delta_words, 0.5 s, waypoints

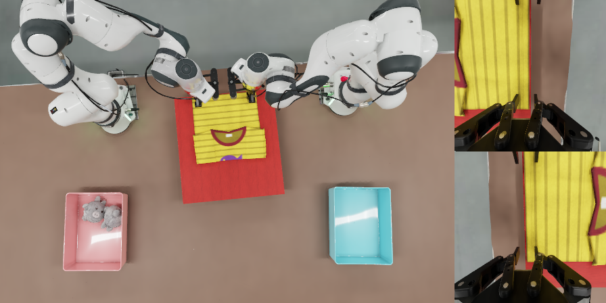R -125 1410 376, 3 100 1, 9 1 -100, 36. L 91 1411 395, -3 100 0, -10 0 99, 36. Camera 1519, 0 100 9, 100 0 0

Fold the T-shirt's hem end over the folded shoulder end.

R left 1 near 1 tipaway 0 close 1 L right 5 tipaway 0 open 1
